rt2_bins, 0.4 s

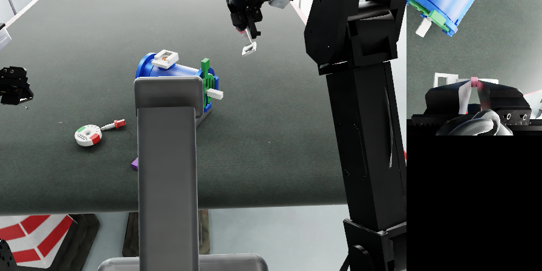R 510 -122 235, 49 -7 -87, 87 16 47, 9. L 313 310 201, 62 -17 -77, 26 97 -1, 59. Camera -163 -18 507, 75 -2 -66, -3 -100 -1

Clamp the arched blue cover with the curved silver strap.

0 126 158 138 173 139 98 255 128 128 128 128 128 128 77
